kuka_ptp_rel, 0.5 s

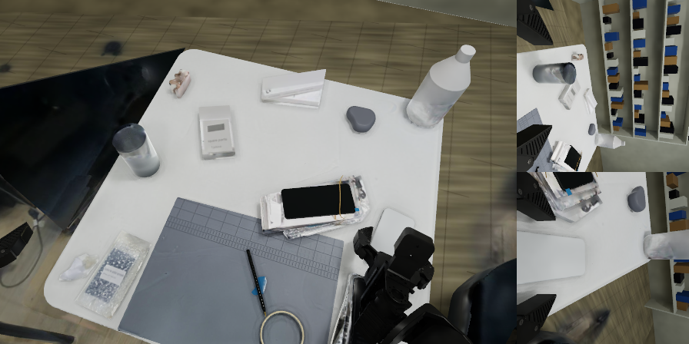R joints 7 -22 14 -128 -54 46 -58, 463 -212 28, 75 -16 -64, -21 -98 0, 102. L joints 28 6 77 -138 25 41 -78, 261 453 242, 90 -35 -27, -36 -93 1, 108. Camera 172 10 759, 44 14 -89, 30 -95 0

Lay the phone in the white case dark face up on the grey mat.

R: PTP_REL {A1 0.42, A2 -0.25, A3 0.68, A4 1.16, A5 1.12, A6 -1.29, A7 1.21}
R: GRIP(49.6)
